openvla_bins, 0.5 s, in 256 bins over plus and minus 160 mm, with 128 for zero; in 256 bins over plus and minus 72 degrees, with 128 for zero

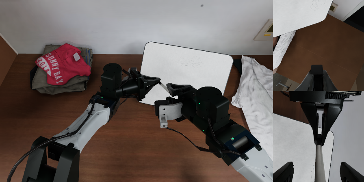R 114 6 591, -44 -46 77, -7 -84 -54, 56. L 76 -38 655, 93 -22 30, -3 -84 -54, 12. Camera 811, 0 -49 -87

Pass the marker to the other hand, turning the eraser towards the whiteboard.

125 125 133 128 128 128 149 130 129 127 128 128 129 0
